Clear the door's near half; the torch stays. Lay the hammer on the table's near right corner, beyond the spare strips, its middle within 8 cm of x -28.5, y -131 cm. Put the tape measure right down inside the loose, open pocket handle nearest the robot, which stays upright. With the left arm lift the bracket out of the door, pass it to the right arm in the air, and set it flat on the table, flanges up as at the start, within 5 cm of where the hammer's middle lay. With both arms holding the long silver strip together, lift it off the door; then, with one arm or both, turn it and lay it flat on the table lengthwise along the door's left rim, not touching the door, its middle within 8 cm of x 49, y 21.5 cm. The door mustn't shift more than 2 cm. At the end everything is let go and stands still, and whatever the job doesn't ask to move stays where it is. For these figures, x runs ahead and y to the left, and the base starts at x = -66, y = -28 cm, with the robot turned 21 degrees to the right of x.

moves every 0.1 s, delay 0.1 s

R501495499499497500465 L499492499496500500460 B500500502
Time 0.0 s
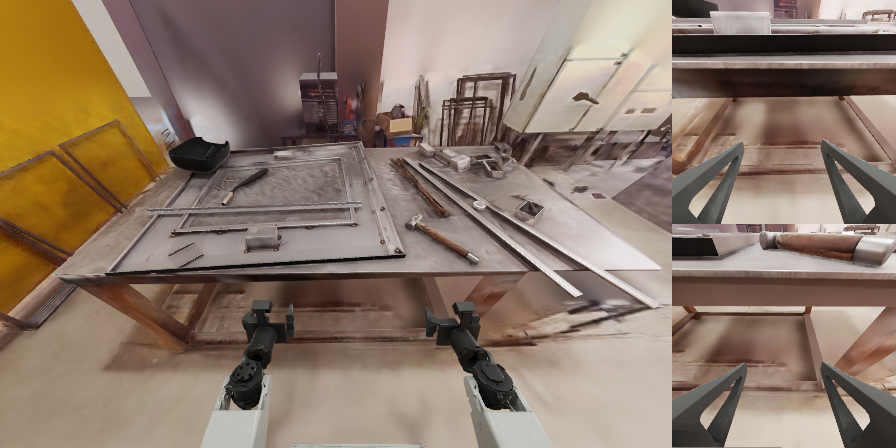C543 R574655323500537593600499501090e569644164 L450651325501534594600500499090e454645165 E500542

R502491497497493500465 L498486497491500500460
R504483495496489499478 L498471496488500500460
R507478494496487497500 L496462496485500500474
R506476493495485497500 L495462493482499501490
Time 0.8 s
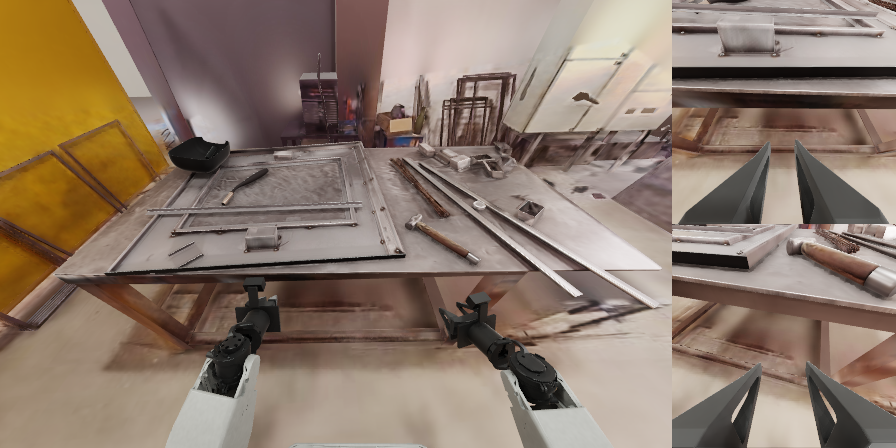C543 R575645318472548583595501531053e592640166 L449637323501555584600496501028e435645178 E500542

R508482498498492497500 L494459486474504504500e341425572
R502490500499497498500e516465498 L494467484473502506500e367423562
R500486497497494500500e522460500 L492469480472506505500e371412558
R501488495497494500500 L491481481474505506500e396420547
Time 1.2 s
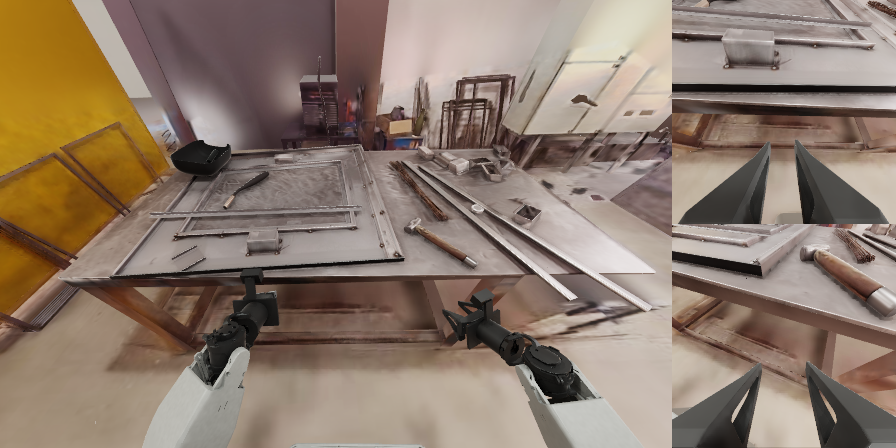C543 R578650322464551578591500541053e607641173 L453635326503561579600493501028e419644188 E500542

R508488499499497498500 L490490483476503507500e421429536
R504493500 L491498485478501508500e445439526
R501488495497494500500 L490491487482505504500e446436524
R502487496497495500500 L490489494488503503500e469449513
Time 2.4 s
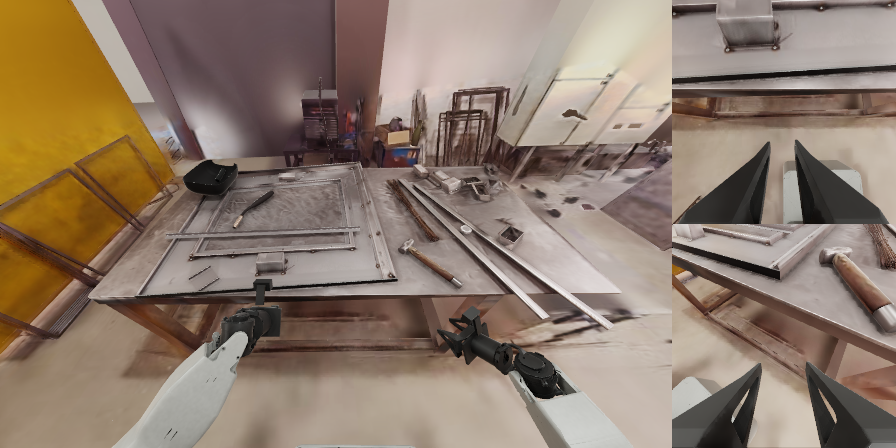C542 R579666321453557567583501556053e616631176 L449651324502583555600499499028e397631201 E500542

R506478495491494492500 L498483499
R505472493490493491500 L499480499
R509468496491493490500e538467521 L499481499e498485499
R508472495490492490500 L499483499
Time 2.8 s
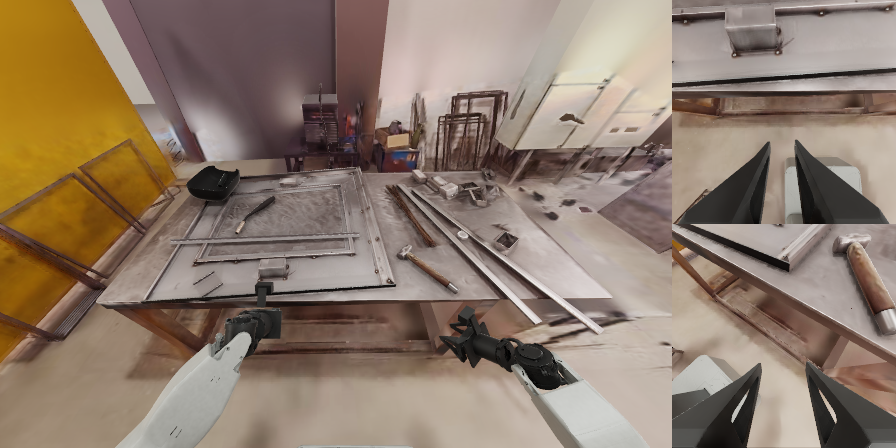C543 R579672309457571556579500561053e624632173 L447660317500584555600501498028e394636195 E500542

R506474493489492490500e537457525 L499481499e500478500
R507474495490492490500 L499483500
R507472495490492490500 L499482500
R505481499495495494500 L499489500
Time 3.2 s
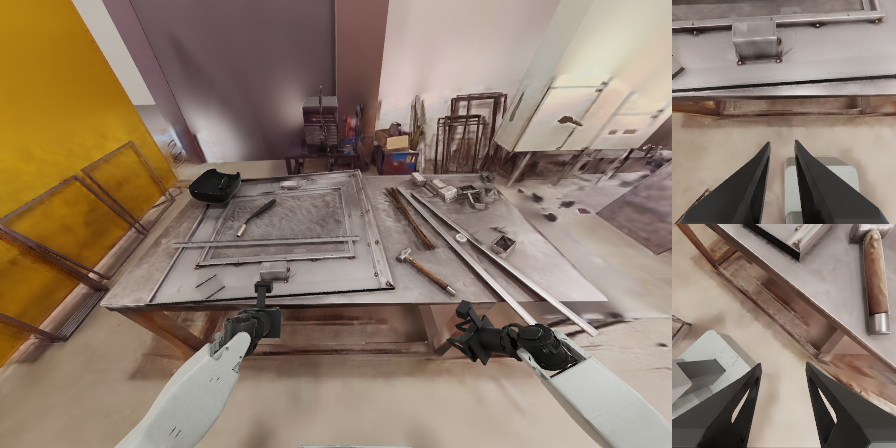C543 R586670307462584538572501570053e642627182 L452660317500583555600501499028e400638194 E500542

R504490502 L499493500
L498498500
R498504498
R499504499
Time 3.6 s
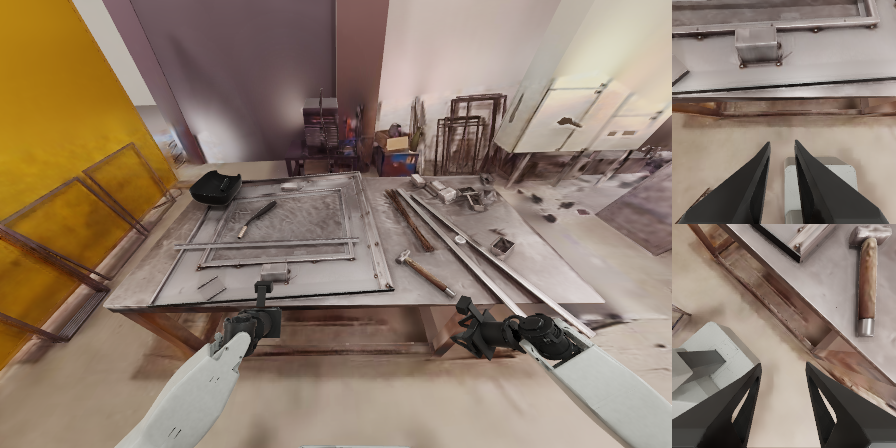C542 R586666312463585537570499571053e646621191 L451658320500583555600501500028e400636197 E500542

R500503499
hold
hold
hold
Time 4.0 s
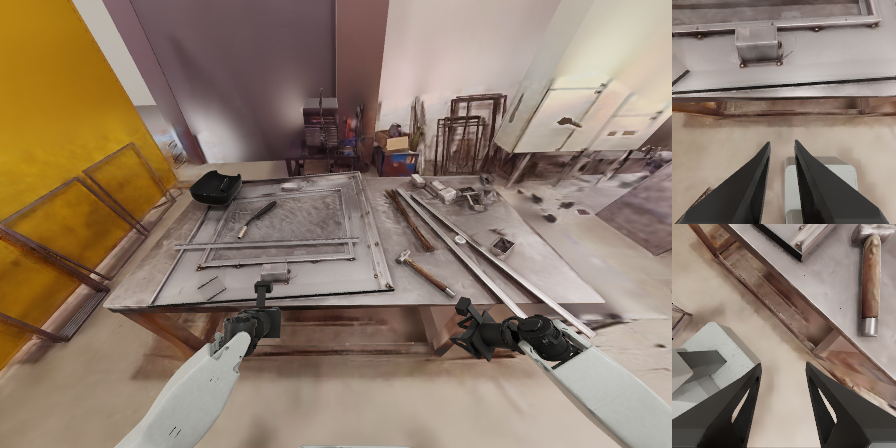C542 R586667311463585537570500571053e646621191 L451658320499583555600501500028e400636197 E500542

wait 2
B505501499
B510502498
B514503497
R500498501 B518505497
R500498501 B519505497
B519506496
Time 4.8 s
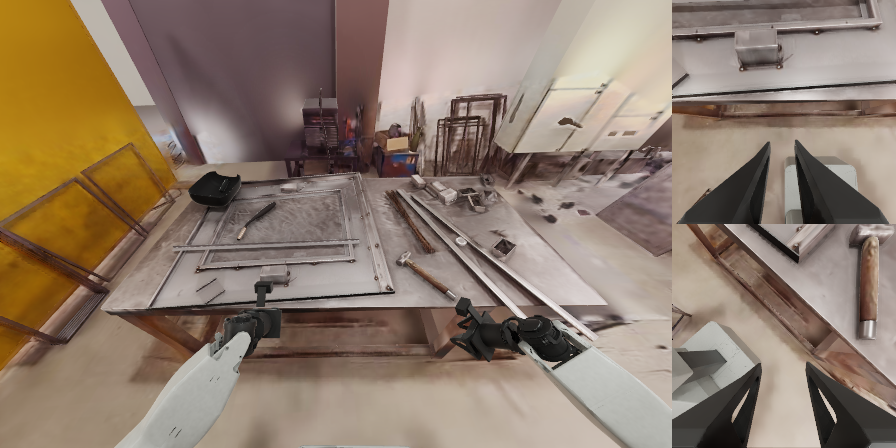C542 R585665313463585537571500571053e643620191 L449657323500584555600501499028e397634200 E500542

B519506496
B519506496
B519506496
B519506496
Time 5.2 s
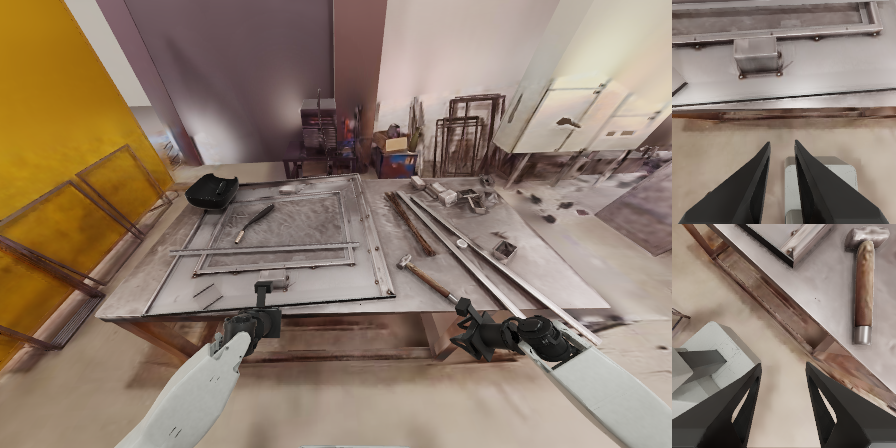C542 R587666314463585537570500571053e647620193 L452657322500584555600501500028e401634199 E500542

B519505496
B519505496
B519505496
B519506496
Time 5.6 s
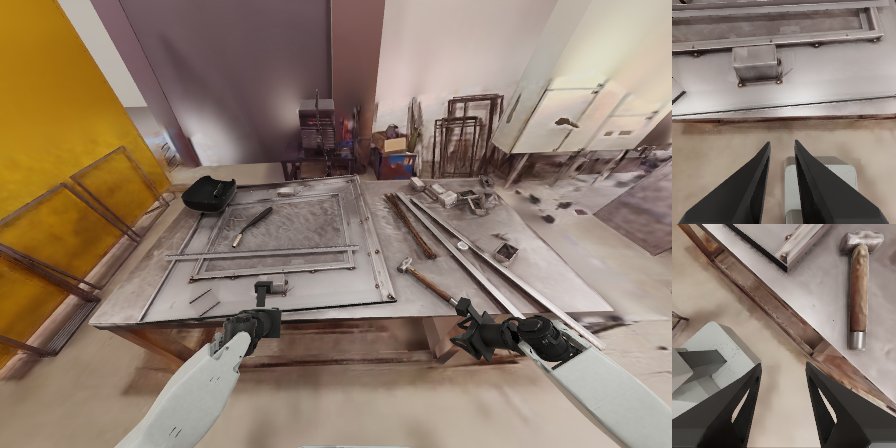C542 R587667308463585537570500571053e646622186 L451659317500584555600501499028e400636194 E500542

B519506497
B519506496
B519506496
B519506496
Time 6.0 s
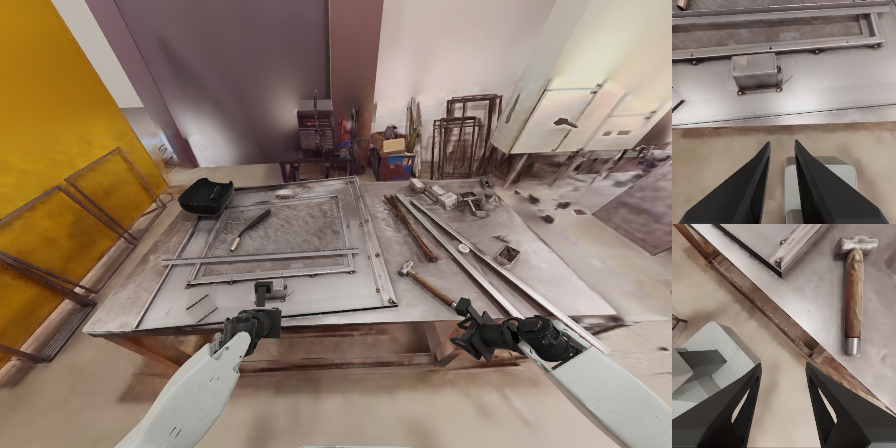C542 R587664313463585537570500571053e646618191 L452655322500584555600501499028e401632199 E500542

B519506496
B519505496
B519505496
B519505496
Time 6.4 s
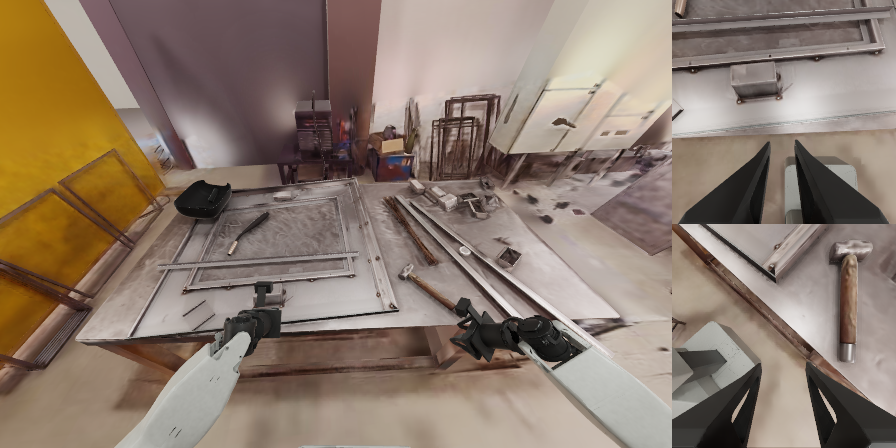C542 R584667310463585537570500571053e643621188 L449658319500584555600501499028e397635197 E500542

B519506496
B519506496
B519506496
B519506496
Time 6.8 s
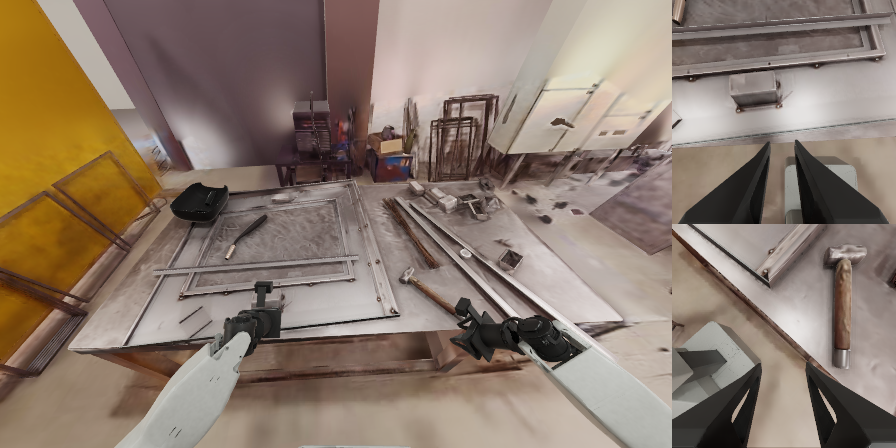C543 R584667310463585537571500570053e642621188 L449658321501584555600501498028e396636200 E500542

B519506496
B519506497
B519505497
B519505496
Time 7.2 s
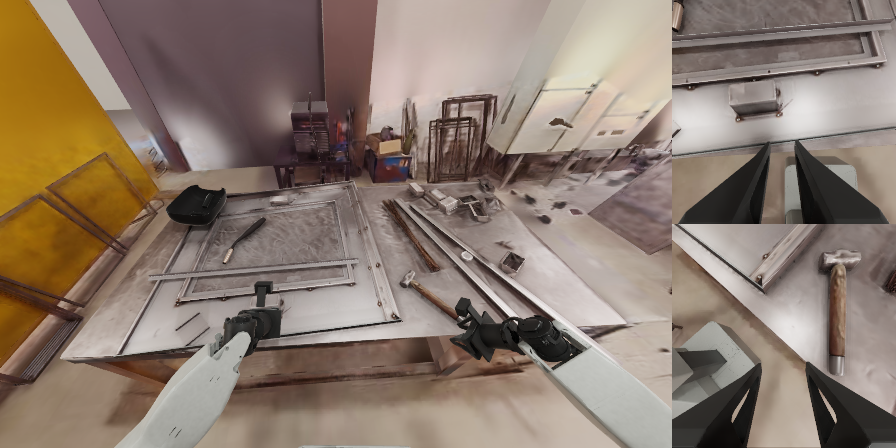C543 R583665315463585537570500571053e642620194 L447657325500584555600501499028e396634202 E500542

B519505496
B519506496
B519506496
B519506496
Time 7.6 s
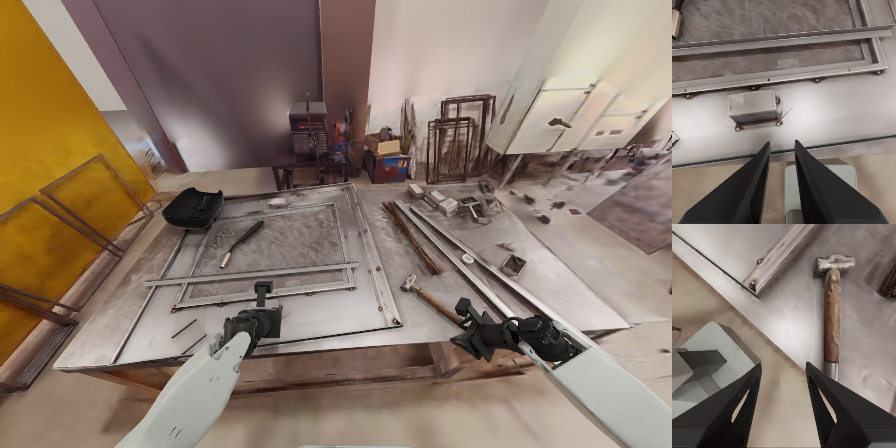C542 R587667312463585537571500570053e644621190 L452658324501584555600501498028e399635202 E500542

B519506496
B518506496
B518506496
B518506496
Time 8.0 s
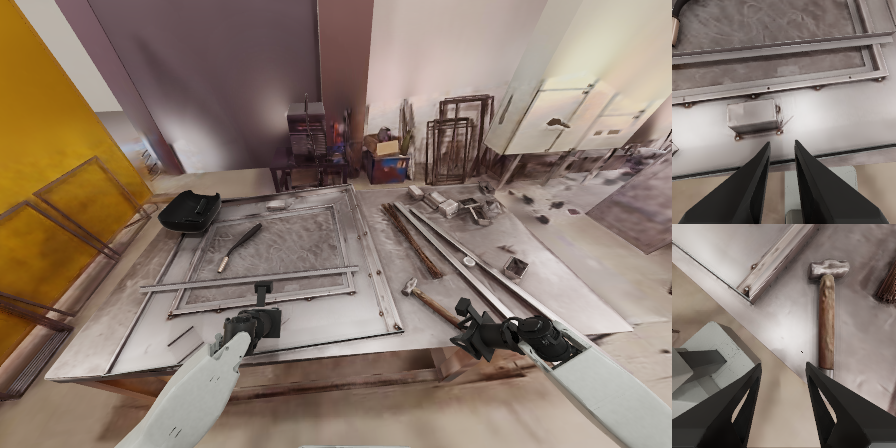C542 R586667313463585537570500571053e644621192 L450658323500584555600501499028e399635200 E500542

B519505496
B519505496
B519505496
B519506496
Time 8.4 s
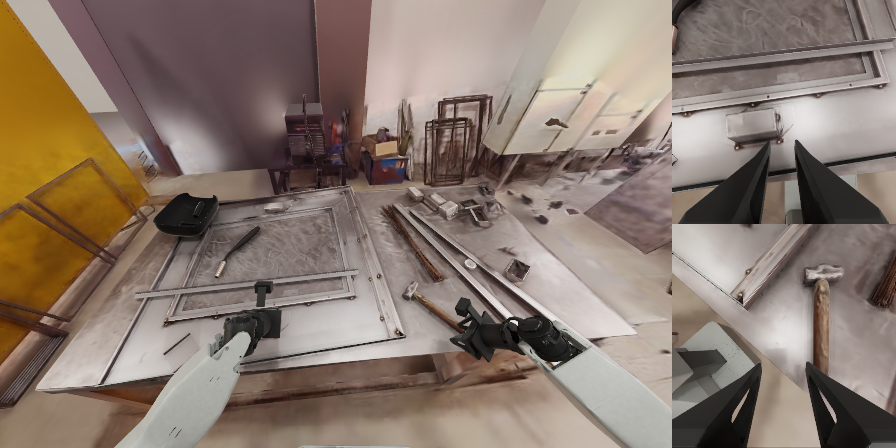C542 R585666313463585537570500571053e644620192 L449657322500584555600501500028e398634199 E500542

B519506496
B519506496
B519506496
B519506497
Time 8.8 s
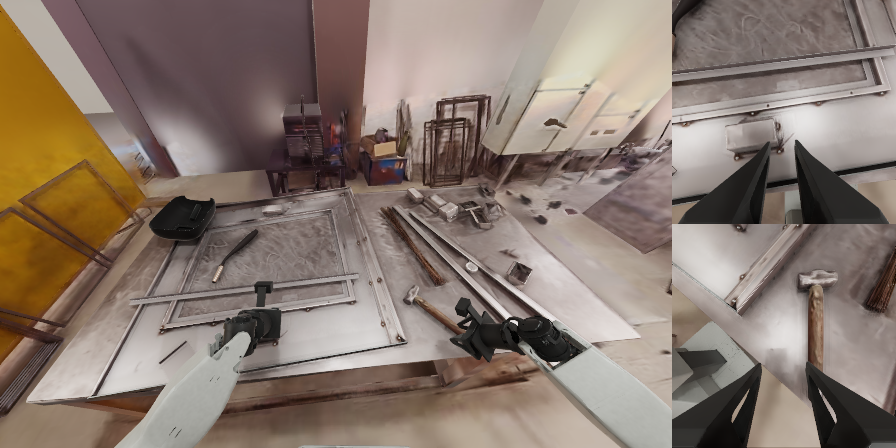C543 R587667310463585537571500570053e644622187 L452659321501584555600501498028e399636199 E500542

B519506497
B519506496
B519505496
B519505496
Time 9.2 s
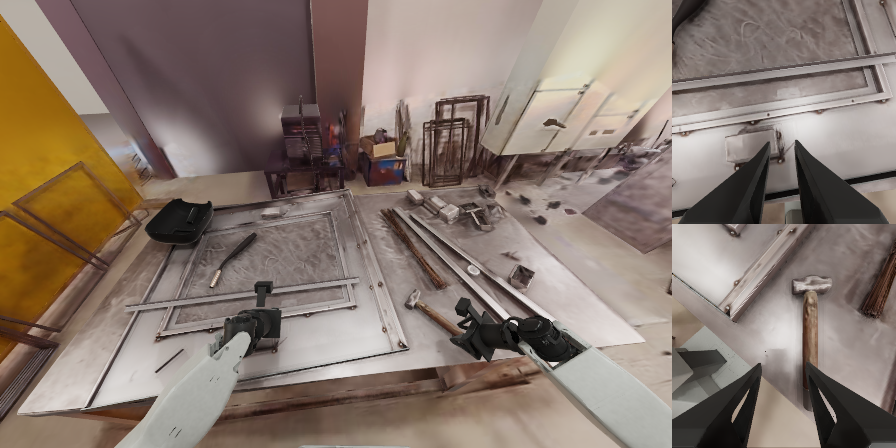C542 R585664311463585537571500571053e644619190 L450656321500584555600501499028e398633199 E500542

B519505496
B519506496
B519506496
B519506496
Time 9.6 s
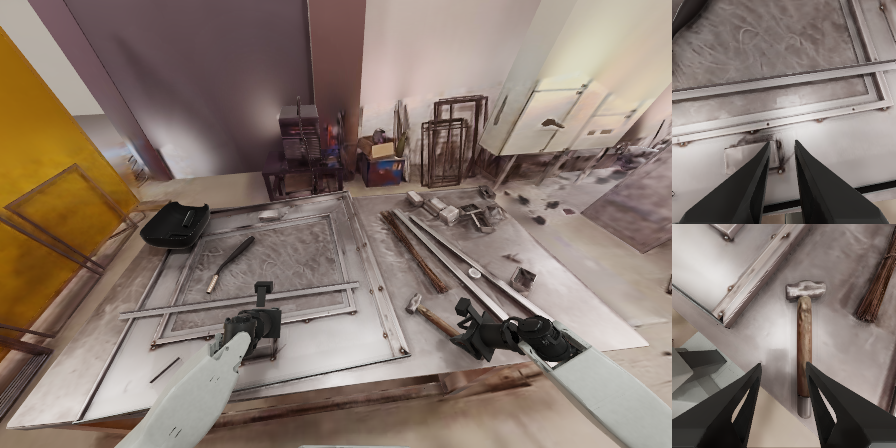C542 R581667315463585537571500571053e640621194 L446658325500584555600501499028e394635203 E500542

B519506496
B519506496
B519506496
B519506496
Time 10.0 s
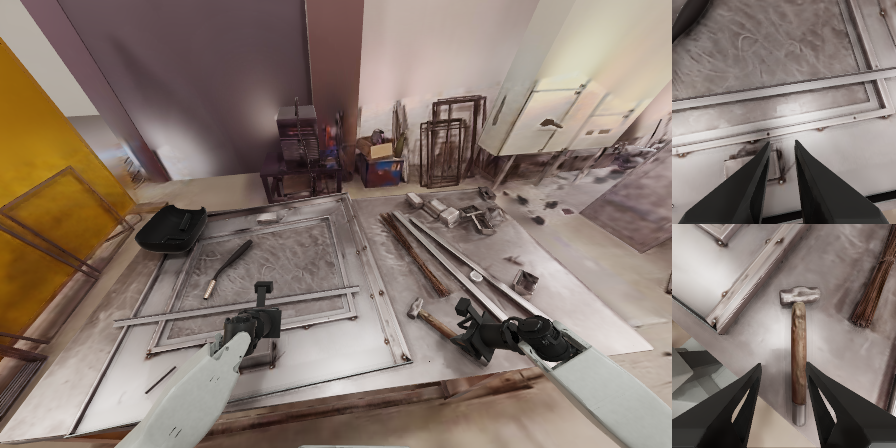C543 R586666312463585537571500571053e645620190 L451657322500584555600501499028e399635199 E500542

B518505496
B518505496
B518505496
B519506496
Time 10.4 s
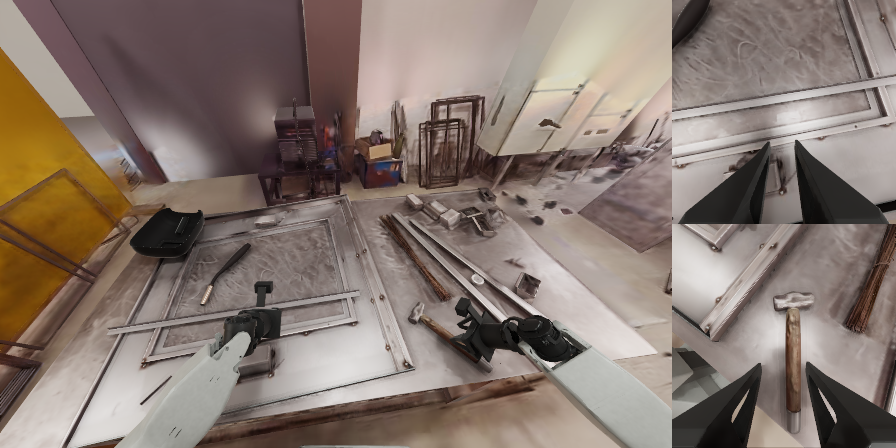C543 R586667313463585537570500571053e645622191 L451659322500584555600501499028e399636200 E500542

B519506496
B514505498
B509504499
B505502499
